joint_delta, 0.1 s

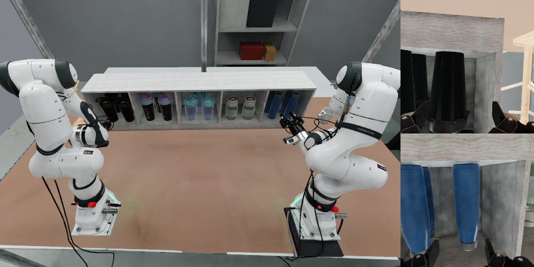R joints -25 27 7 -155 145 80 -3, 547 -529 177, 95 28 16, -28 96 0, 67. L joints 7 16 16 -161 -164 99 -7, 508 679 145, 98 14 -13, -14 99 -3, 87. Camera -441 -3 967, 71 2 -70, 2 -100 -1

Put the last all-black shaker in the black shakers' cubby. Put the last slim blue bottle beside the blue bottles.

R492484496474484483492499 L532476493471584489522501
